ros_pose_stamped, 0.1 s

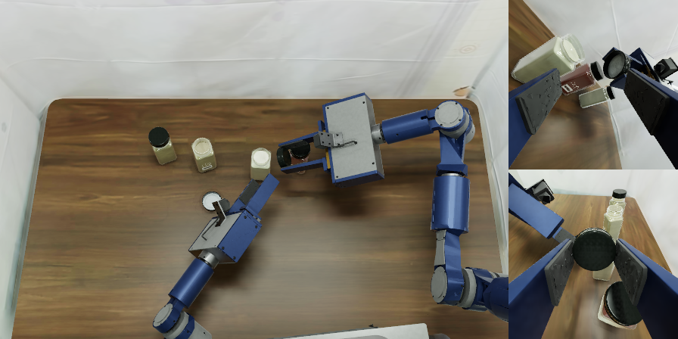R 437 -67 136, 1 88 -48, 100 -2 0, 40. L 394 -12 112, 77 -63 -15, -17 -42 89, 64. Camera 64 37 1205, 32 -3 -95, -10 -99 0
right_pose: {position: {x: 0.4371, y: -0.0671, z: 0.1358}, orientation: {x: -0.614, y: -0.603, z: -0.362, w: 0.358}}
right_gripper: {position: 0.0403}
left_pose: {position: {x: 0.3939, y: -0.0117, z: 0.1118}, orientation: {x: 0.738, y: 0.165, z: 0.404, w: 0.514}}
left_gripper: {position: 0.0639}

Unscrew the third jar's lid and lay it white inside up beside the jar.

right_pose: {position: {x: 0.4336, y: -0.0683, z: 0.1362}, orientation: {x: -0.598, y: -0.583, z: -0.393, w: 0.384}}
right_gripper: {position: 0.0000}
left_pose: {position: {x: 0.3923, y: -0.0137, z: 0.1201}, orientation: {x: 0.717, y: 0.188, z: 0.383, w: 0.552}}
left_gripper: {position: 0.0645}
